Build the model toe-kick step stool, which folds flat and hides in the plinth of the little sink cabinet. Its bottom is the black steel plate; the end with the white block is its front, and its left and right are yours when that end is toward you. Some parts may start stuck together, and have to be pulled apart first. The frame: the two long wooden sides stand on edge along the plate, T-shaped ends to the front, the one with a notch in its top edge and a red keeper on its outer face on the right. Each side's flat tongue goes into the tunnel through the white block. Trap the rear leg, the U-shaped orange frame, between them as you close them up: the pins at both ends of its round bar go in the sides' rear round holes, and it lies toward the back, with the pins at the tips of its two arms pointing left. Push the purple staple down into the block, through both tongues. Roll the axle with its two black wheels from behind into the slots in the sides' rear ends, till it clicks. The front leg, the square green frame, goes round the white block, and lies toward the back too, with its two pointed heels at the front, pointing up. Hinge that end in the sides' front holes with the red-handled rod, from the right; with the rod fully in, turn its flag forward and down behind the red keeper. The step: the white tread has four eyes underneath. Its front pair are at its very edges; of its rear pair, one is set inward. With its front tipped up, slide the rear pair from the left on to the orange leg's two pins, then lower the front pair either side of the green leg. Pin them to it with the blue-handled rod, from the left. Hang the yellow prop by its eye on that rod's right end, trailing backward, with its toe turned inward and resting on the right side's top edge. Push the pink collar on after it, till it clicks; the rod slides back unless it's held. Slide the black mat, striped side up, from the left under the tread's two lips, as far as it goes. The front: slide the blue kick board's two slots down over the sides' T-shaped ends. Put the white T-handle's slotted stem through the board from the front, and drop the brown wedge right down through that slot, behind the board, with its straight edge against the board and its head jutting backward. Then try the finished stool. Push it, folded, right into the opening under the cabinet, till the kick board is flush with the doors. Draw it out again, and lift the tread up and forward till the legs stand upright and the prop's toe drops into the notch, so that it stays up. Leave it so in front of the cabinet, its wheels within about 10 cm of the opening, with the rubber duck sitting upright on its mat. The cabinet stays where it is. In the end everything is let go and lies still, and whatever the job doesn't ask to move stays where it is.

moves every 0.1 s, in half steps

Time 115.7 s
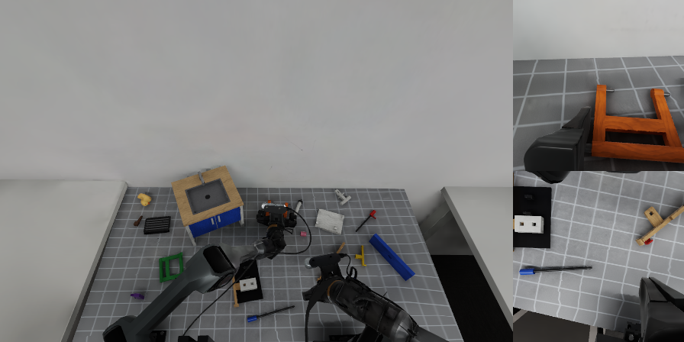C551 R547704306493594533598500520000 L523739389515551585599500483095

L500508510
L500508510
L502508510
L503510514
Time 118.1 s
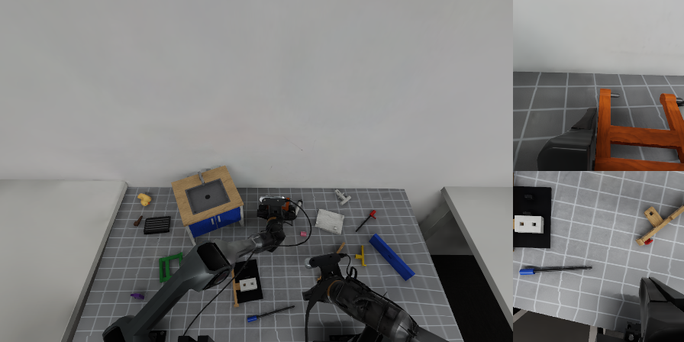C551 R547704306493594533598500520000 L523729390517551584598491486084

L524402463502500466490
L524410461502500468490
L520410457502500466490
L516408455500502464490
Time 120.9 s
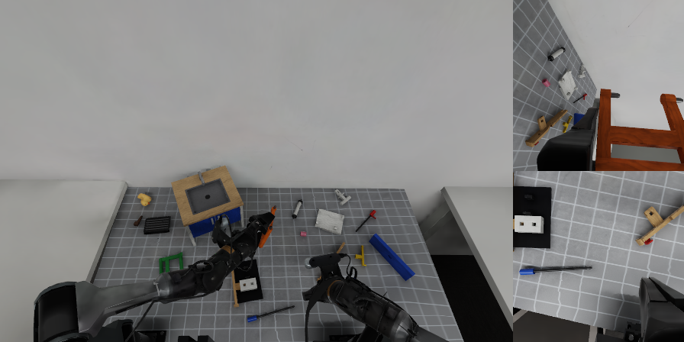C551 R547704306493594533598500520000 L508670335565530570526405516084

L467484446485504475490
L465488446485504477490
L463492448487504477490
L463494450485506477490
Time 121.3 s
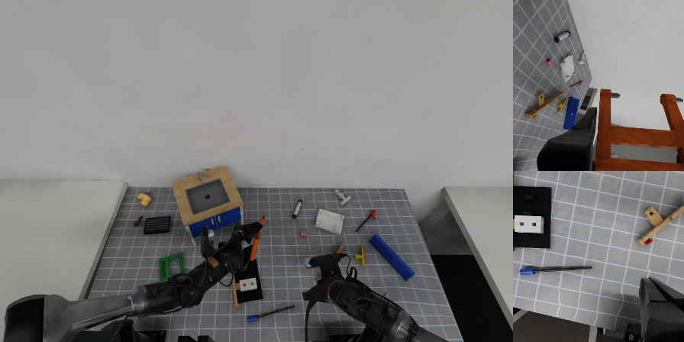C551 R547704306493594533598500520000 L502669326569528566513404526084

L476492465491504484490
L483494471493504486490
L483496473493504488490
L481498473493504488490
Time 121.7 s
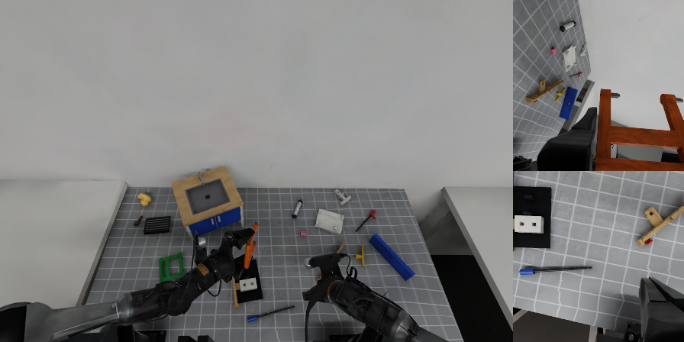C551 R547704306493594533598500520000 L498669322572527564506406533084

L485496475496504490490
L487496479496504492490
L487496481498502492490
L487498481498502492490
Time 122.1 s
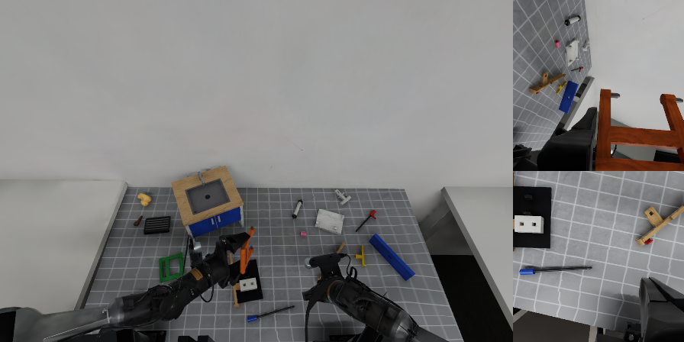C551 R547704306493594533598500520000 L496670319574527562503407536084

L489498483498502492490
L489494487498502492490
L494492492
L496492494
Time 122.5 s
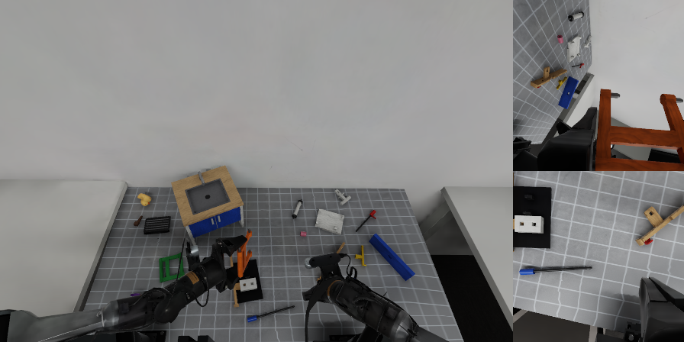C551 R547704306493594533598500520000 L494670317575526561500408539084

L498494496
L498494498
L498494498
L498494498
L498494498
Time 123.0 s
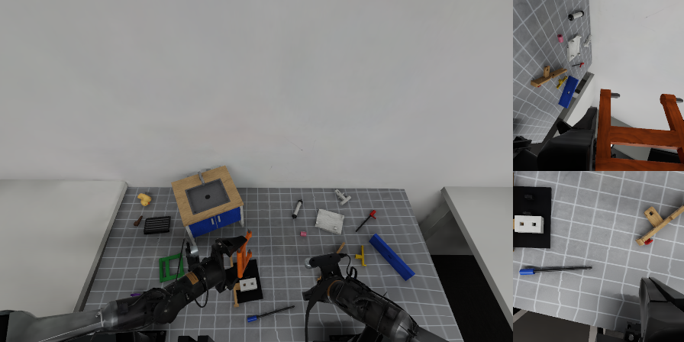C551 R547704306493594533598500520000 L494670317575526561500408539084

L498494500
L500496500
hold
hold
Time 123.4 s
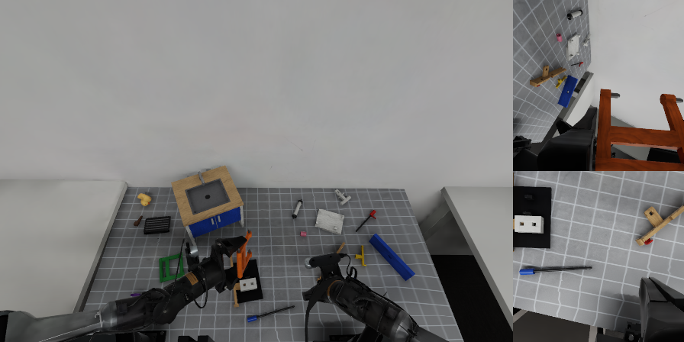C551 R547704306493594533598500520000 L494669316576525561500408538084

hold
hold
L481510479492502490490
L460520458479504481490
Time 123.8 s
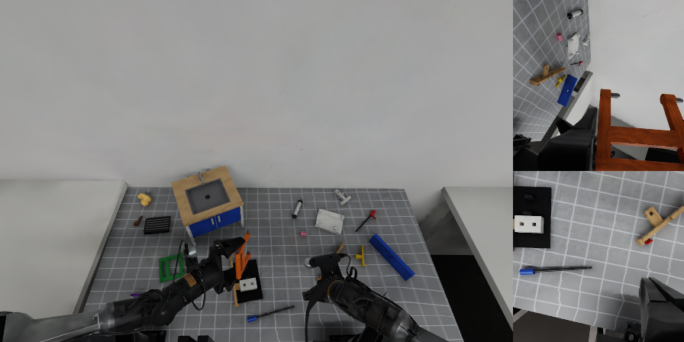C551 R547704306493594533598500520000 L492670315576524560498408540084

L462518462479502483490
L462524458477504481490
L459532450473506479490
L466532458473506483490
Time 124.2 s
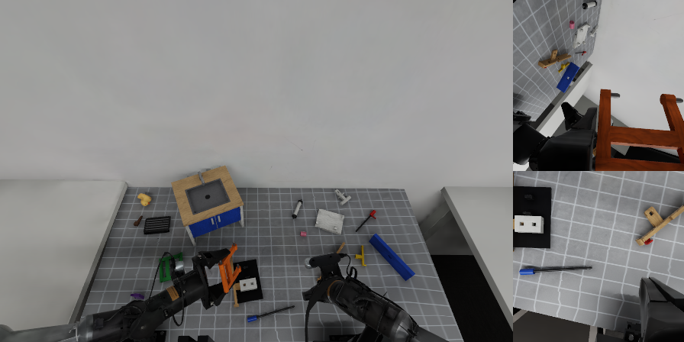C551 R547704306493594533598500520000 L485673308580522556487415551084

R486502499500494504519 L483522475484504491490
R470502498500490510519 L495510488492504498490
R444502495503480520512 L500504494
R423502490503472528500 L500504496
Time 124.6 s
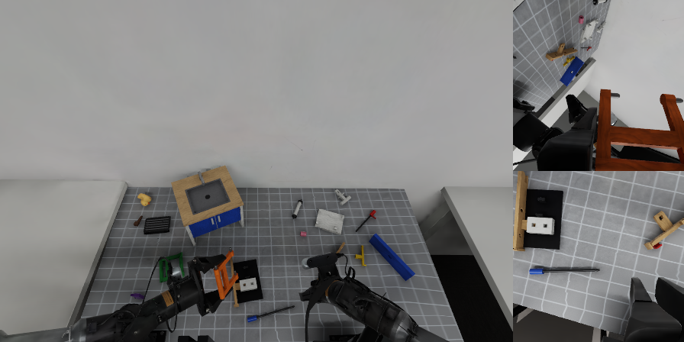C551 R543704306486593534597505526018 L483675305581522554486418555084

R411498484506468532500 L500504498
R407494483506468532500
R407490481508470534500
R409488481508470534500
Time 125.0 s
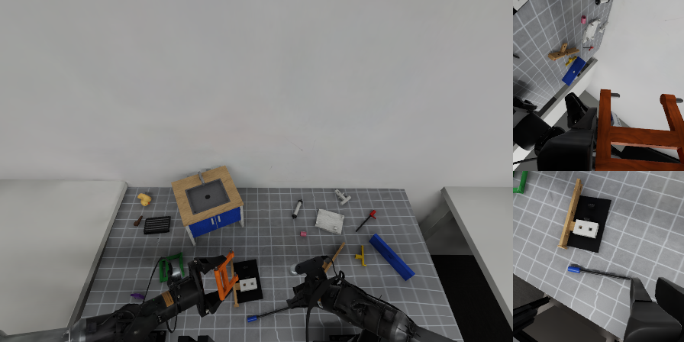C551 R528702303464587534588520542018 L483675305582523553487418556084

R411484478508472536500
R413478476508472536500
R415472476510474536500
R419468476512476535500
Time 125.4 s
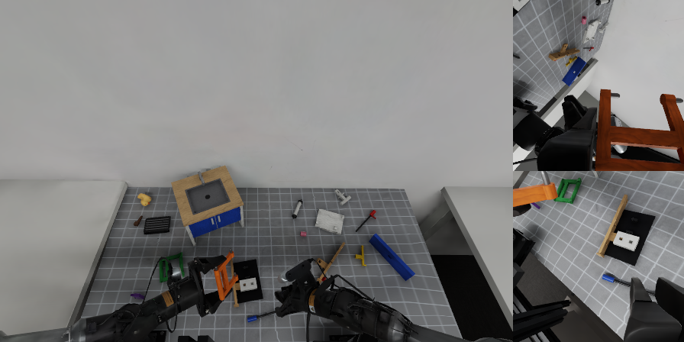C551 R515699300443576531576534556018 L483675305581523553487418556084

R423464478514480537500
R427460478514480539500
R431454479514484539500
R437450481516486539500
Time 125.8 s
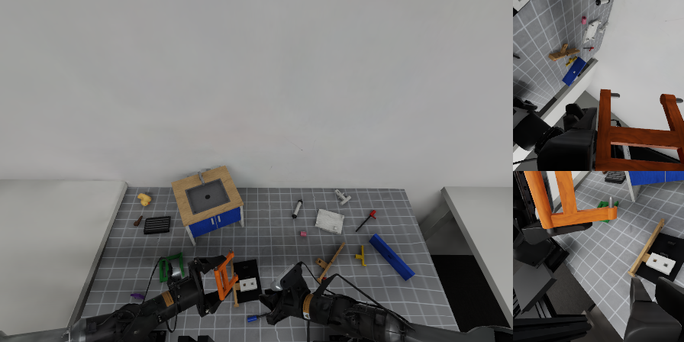C551 R504692297426560530561543567018 L483675305581523553487418556084

R443446483520490539500
R451444486520492539500
R470460494515498527500
R478462499515500523500
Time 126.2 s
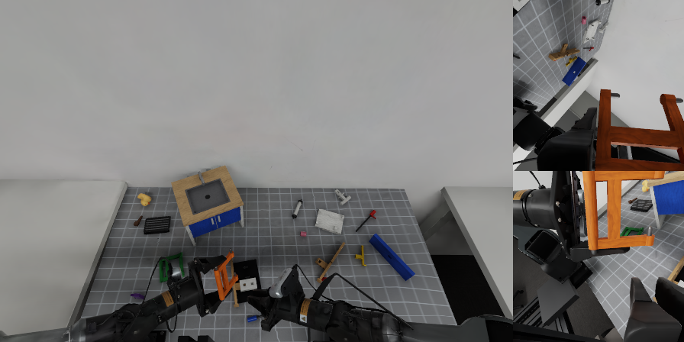C551 R497684294414542531549547573018 L483675305581523553487418556084

R482464499515500521500
R484466501515502521500
R488474501511502515500
R492478502511504513500
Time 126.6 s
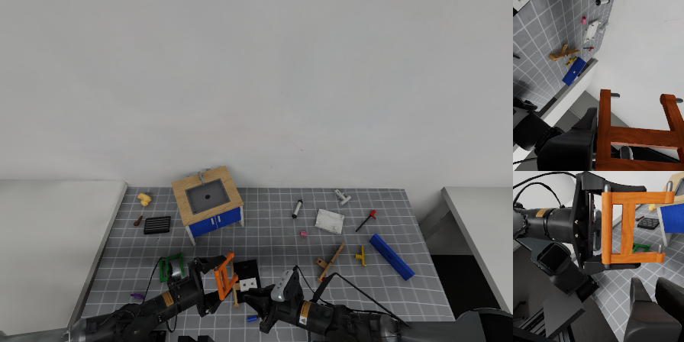C551 R494679294411531533545547576018 L483675305581523553487418556084

R494480502511504511500
R496480504511504511500
R496480504511504511500
R496480504511504511500
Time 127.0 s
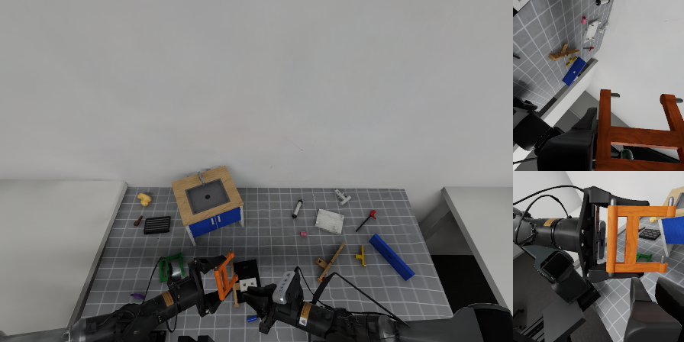C551 R494676295410524536543546578018 L483675305581523553487418556084

R498482504511504511500
R498488504506502508500
R498494502
hold
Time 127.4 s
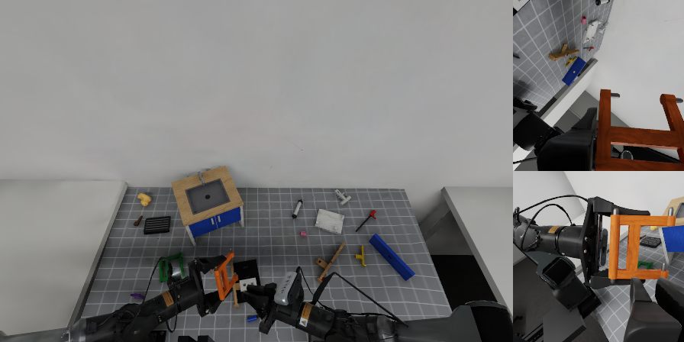C551 R494675295410520538543545578018 L483675305581523553487418556084

hold
hold
R479496513
R463494522
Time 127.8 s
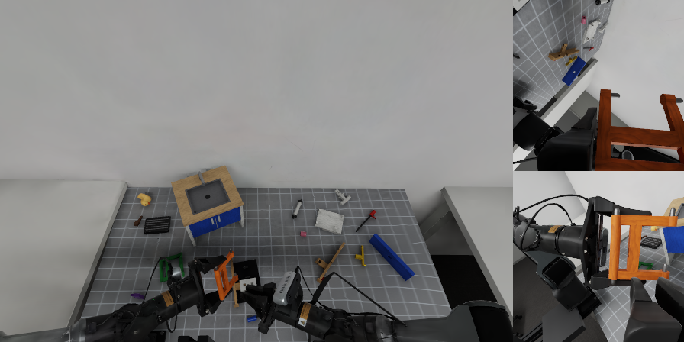C551 R492675296410520538543545579018 L483675305581523553487418556084

R461488522
R463488520
R467490518500500506500
R469492516
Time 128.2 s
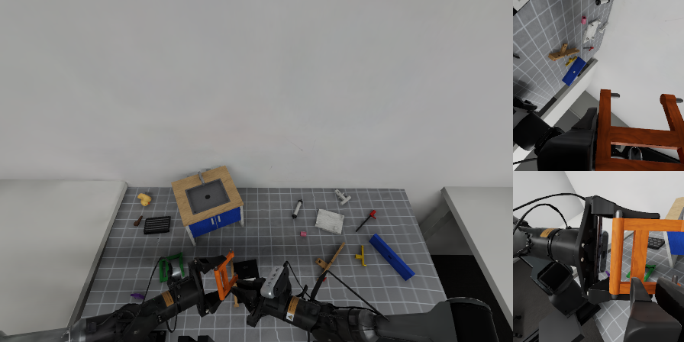C551 R486676298410521537543545579018 L483675305581523553487418556084

R475492511
R484490509
R492488506
R494488506
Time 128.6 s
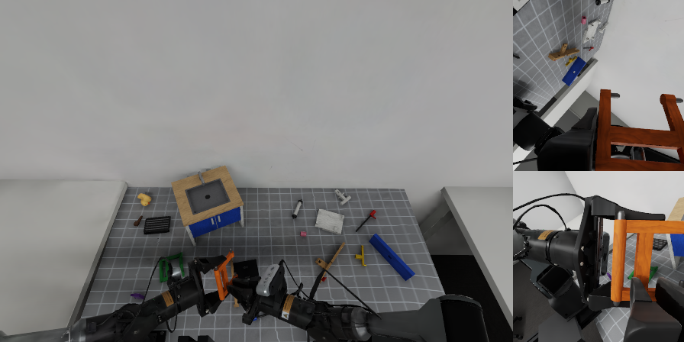C551 R484676299409520537542545579018 L483675305581523553487418556084

R494488504
R496490504
R496490504
R492492506
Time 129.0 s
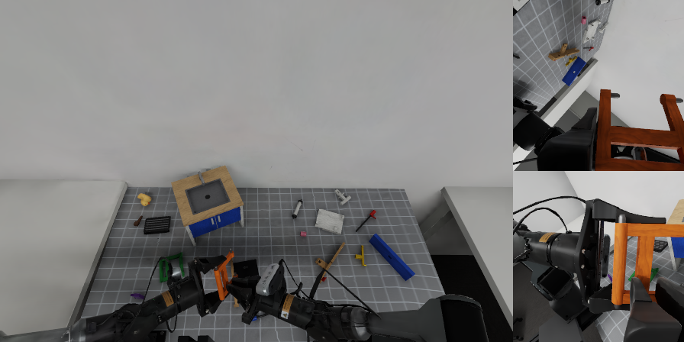C551 R484675300409519537542545579018 L483675305581523553487418556084

R486496507
R486500505
R486502505
R486502507
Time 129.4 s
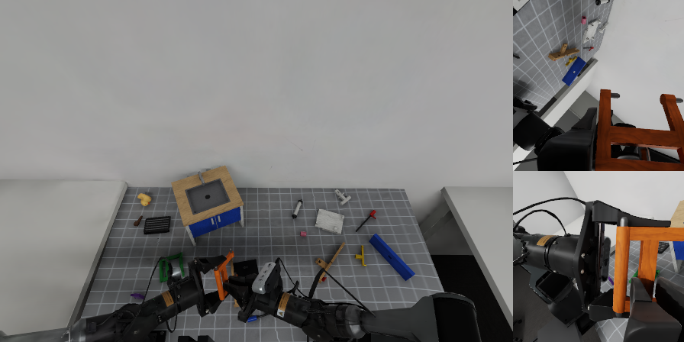C551 R482676301409519538542546578018 L483675305581523553487418556084

R488500505
R492498502
hold
hold
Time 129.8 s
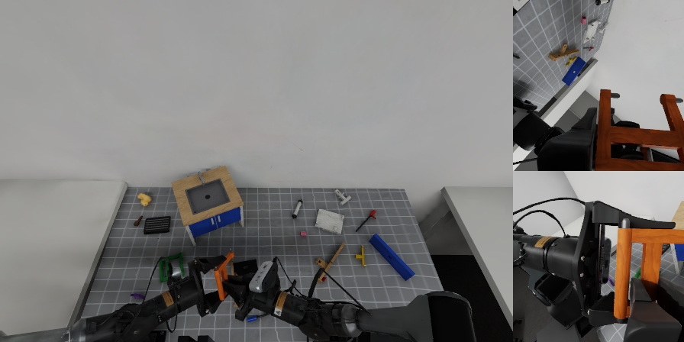C551 R480676301409519538542546579018 L483675305581523553487418556084

hold
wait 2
R500500500500500500481
R500500500500500500481
R500500500500498500487
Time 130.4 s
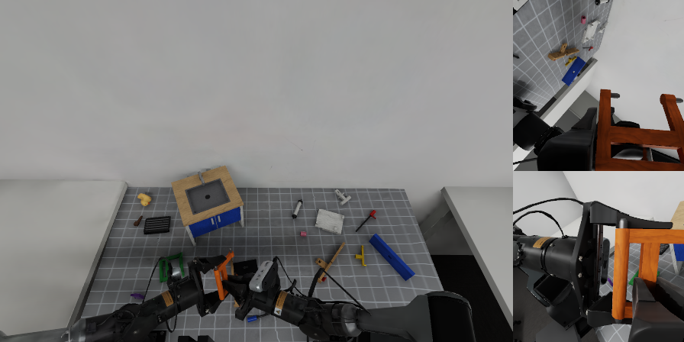C551 R481676301409519538542545578014 L483675305581523553486418556084

R500500500500498500487
R500500498500498500487
hold
hold
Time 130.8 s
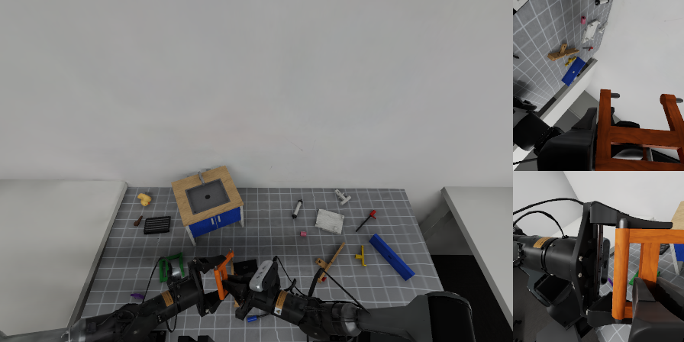C551 R481676302409519538542546578014 L483675305581523553486418556084

hold
hold
L500500500500500500517
L500500500500500500517
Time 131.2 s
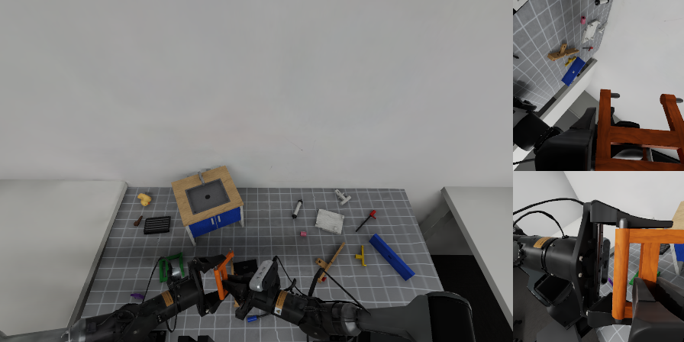C551 R481676301409519537542546579014 L483675305581523553486418556092

R524492493 L500502500500500500514
R550482490
R557492517504510492490
R555510549507520486490
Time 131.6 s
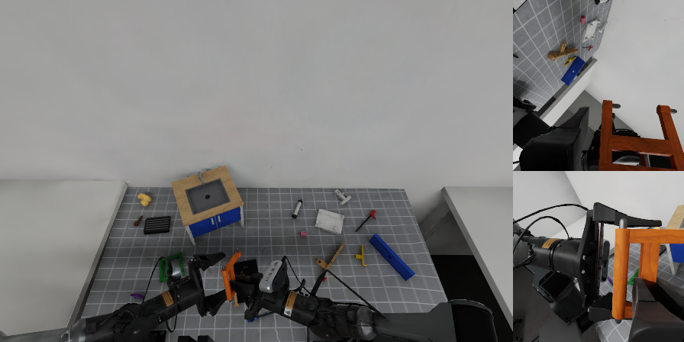C551 R486673302410519539543544579014 L483675305582523553486418556099

R543518564507522484490
R538528570507522480490
R532534575509520474490
R521530563509516476490
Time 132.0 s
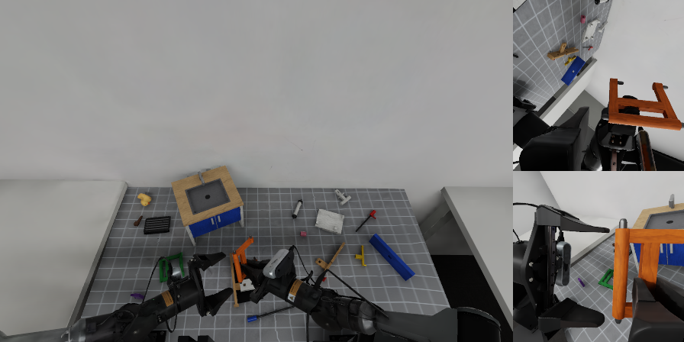C551 R492677313418527551557535574014 L483675305582523553486418556099

R511536556510508469490
R505544552512502463490
R498554544514496457490
R494558534514490453490
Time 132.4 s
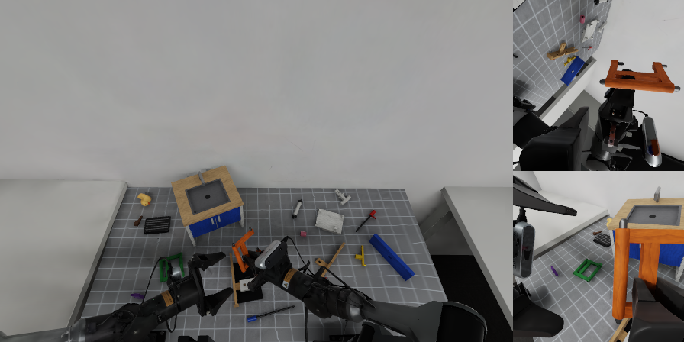C551 R493684321425539553563517576014 L483675305582522553486418556099

R491560526512486453490
R491560522512484455490
R493560520510482457490
R495560520510482457490
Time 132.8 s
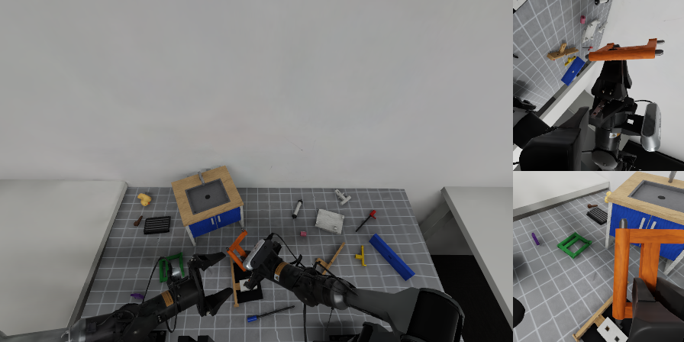C551 R491694325432554549557497582014 L483675305581523553486418556099

R499560518508480458490
R501560518508478458490
R505562518508478458490
R507562518506478458490
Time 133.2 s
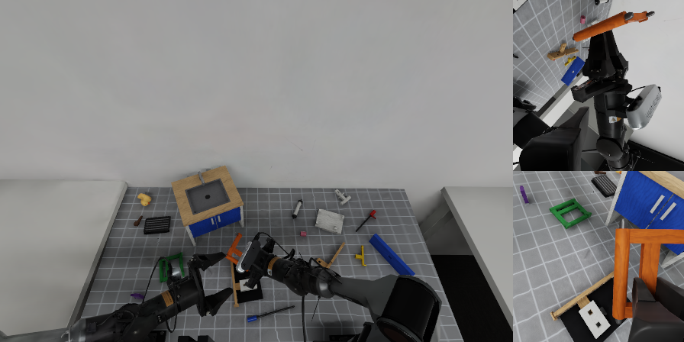C551 R491704327440567544543481588014 L483675305581523553486418556099

R509562518506476458490
R511562517504476460490
R515562517504476460490
R519562515502476460490
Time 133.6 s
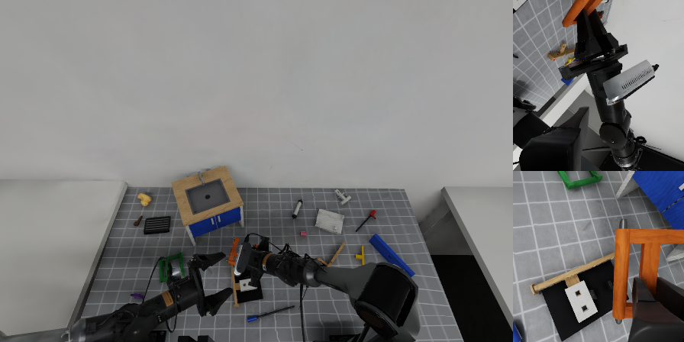C551 R492715330450578538525471592014 L483675305581523553486418556099

R521558515500476462490
R521550511500478466490
R518542509499482472490
R514528505499488482490
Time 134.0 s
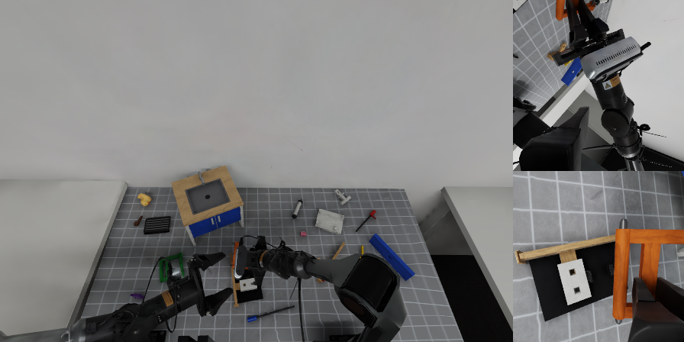C551 R495722332461586533507467594014 L483675305581523553486418556099

R512522505499492486490
R512520505497494488490
R512520505497494488490
R512520503497492488490
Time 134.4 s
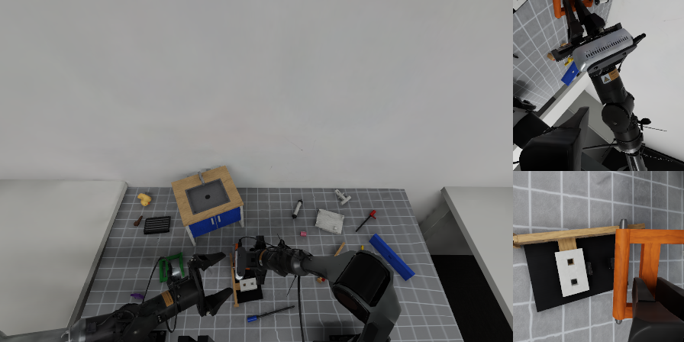C551 R496725332464588531499466594014 L483675305581523553486418556099

R512520503497494488490
R512520503495496488490
R510518501496496490490
R510512501498498492490
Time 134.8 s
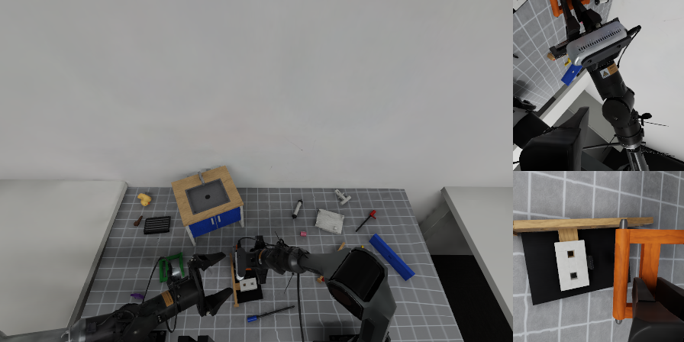C551 R497728333468590529494467594014 L483675305581523553486418556099

R508508500
R506504500
R504504498
R504504498
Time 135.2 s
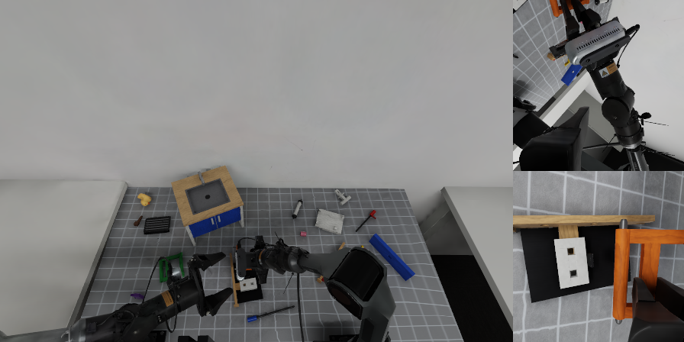C551 R498728333469590529493467594014 L483675305581523553486418556099

R504504498
hold
hold
hold
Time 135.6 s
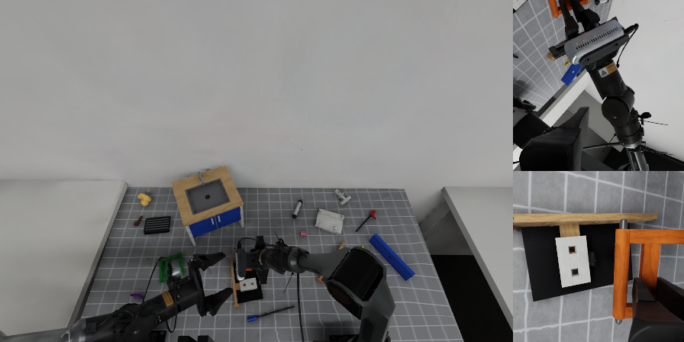C551 R498729333470591529493468594014 L483675305581523553486418556099

hold
hold
R510522503497490488490
R518546509497480476490
R516558507497482478490
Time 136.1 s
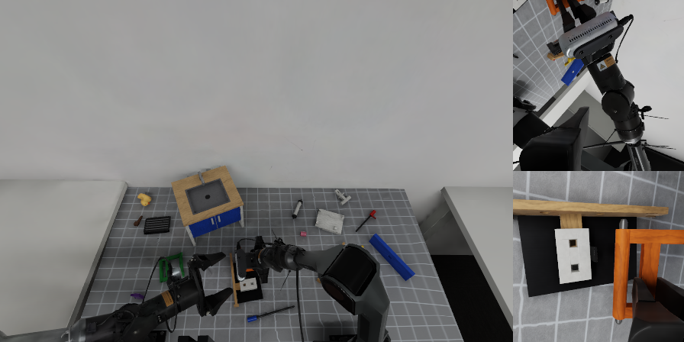C551 R499733334474593526487470594014 L483675305581523553486418556099

R510556501497488488490
R504534500500494494490 L490504506494496500460
R498514504 L479508513486494501460
R494500504 L463520518476488503460
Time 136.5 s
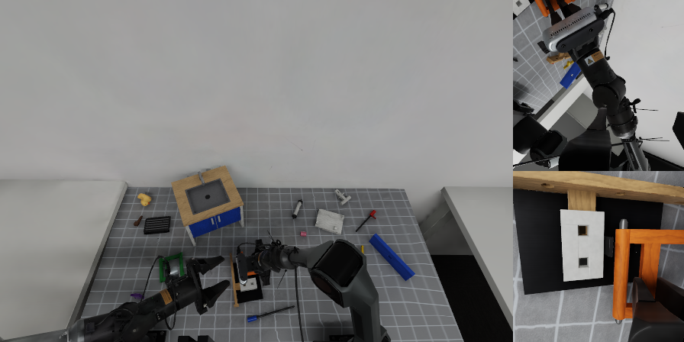C551 R501739333479595523482473595014 L481676307579525556484420558058

R494496504 L453530520466486506466
R494498502 L463542520463486512479
R494498502 L477552521461486514493
R496498502 L493556520461490518500
